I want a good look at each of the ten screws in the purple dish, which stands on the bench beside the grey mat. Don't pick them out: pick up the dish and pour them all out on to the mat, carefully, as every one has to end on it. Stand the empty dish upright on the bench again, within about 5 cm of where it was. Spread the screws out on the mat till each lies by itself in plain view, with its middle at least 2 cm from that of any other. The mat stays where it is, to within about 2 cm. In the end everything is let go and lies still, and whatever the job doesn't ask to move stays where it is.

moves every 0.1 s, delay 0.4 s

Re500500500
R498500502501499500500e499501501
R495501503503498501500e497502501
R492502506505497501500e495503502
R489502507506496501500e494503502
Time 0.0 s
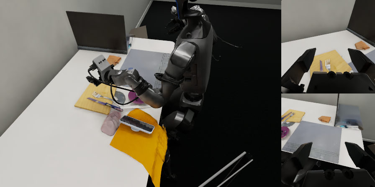C544 R536619501419558499499501600082e592617478 L446627413428531561563494577082e515631377

R486503508508496501500e492504504
R483503509509494501500e491504504
R480504509511493502500e489505504
R477505509512492502500e488505504
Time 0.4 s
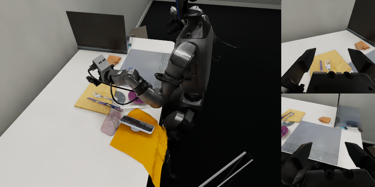C544 R534619502418557498496498600082e591618479 L446627413428531561563494577082e515631377

R474505507514491502500e486506504
R471505505515489502500e485506505
R467506503516488503500e483506505
R464506500517486503500e482506505
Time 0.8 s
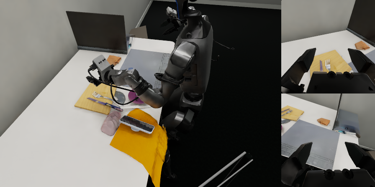C544 R528620505417555498490488599082e588620480 L446627413428531561563494577082e515631377

R461506495518485504500e481505505
R459505490520483504500e481504505
R458505484521481505500e480504504
R457504478522479505500e478504504
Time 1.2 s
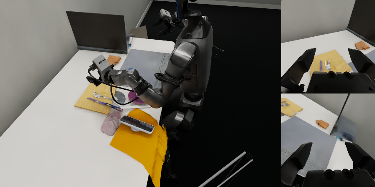C544 R517622506415552496478471593082e582622482 L446627413428531561563494577082e515631377

R457504471522477506500e478503504
R457505464523475507500e477502504
R460506457523473507500e477501503
R463506451522471508500e477500503
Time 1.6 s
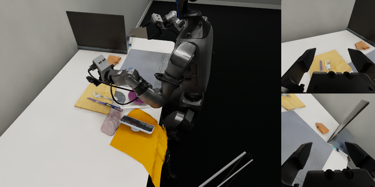C544 R503624503413549491463450579082e575623483 L446627413428531561563494577082e515631377

R468507445522469508500e477499503
R474509440521468508500e477498502
R481511437521466508500e478498501
R488513436520465508500e478497501
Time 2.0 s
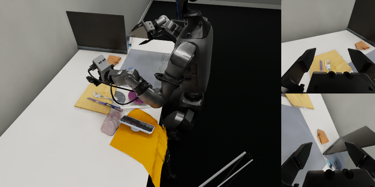C544 R489626491414547478449430550082e567624485 L446627413428531561563494577082e515631377

R496515436518464508500e478496501
R503517438517464507500e480496500
R510519442516464505500e480495500
R516520447515465504500e481495499
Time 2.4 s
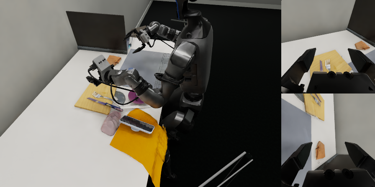C544 R481631472422548459444418511082e560623485 L446627413428531561563494577082e515631377

R521522453513466503500e483495499
R525522459511467502500e484495499
R527521466510469501500e485494499
R528519473509471500500e486494499
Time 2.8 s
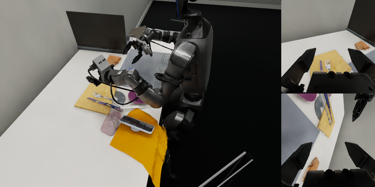C544 R482638453440554441453416472082e553622485 L446627413427531561563494577082e515631377

R527517479508474500500e487495499
R525514484507477499500e489495499
R521511488506481499500e490496499
R517507491505485499500e492496499
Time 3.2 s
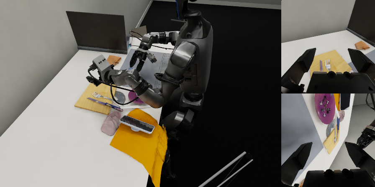C544 R491647441464563431469422445082e548620485 L446627413427531561563494577082e515631377

R512504493503488500500e493497499
R507500495501492501500e495497499
R502497497500495501500e496498500
R499495497
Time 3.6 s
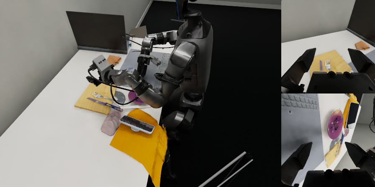C544 R501654436485571431483429431082e545619485 L446627413427531561563494577082e515631377

R497494497
R497494496
R497493497
R496493497
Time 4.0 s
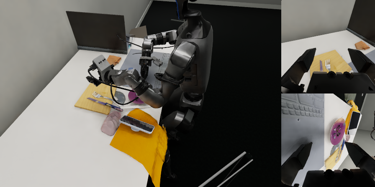C544 R503655436490572432486431429082e544619485 L446627413427531561563494577082e515631377

R496493497
R496493497
R497493497
R497493497
R497493496
R497493497
